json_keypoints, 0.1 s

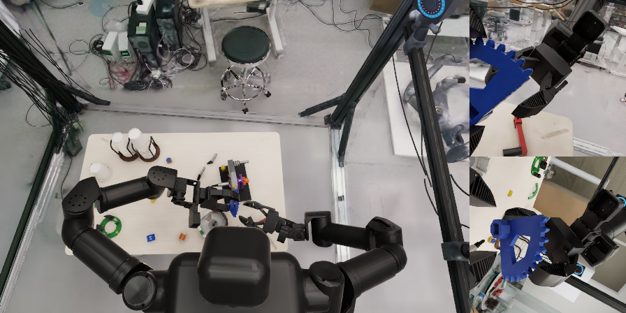R 269 -31 167, 36 93 0, 83 -32 45, 50. L 290 -6 193, -11 -89 -44, -21 46 -86, 89. Camera 48 -5 1288, 38 0 -93, 0 -100 -1
{"right": {"points": [225.9, -143.2, 167.5, 239.5, -20.0, 151.7, 297.9, -42.3, 183.2]}, "left": {"points": [302.8, 101.2, 246.7, 278.3, 19.4, 146.2, 301.7, -30.5, 240.6]}}

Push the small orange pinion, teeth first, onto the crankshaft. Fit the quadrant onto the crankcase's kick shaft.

{"right": {"points": [228.6, -136.2, 167.5, 241.9, -13.0, 151.7, 300.4, -35.1, 183.1]}, "left": {"points": [302.6, 101.2, 246.6, 282.5, 10.0, 163.9, 297.1, -21.1, 222.7]}}
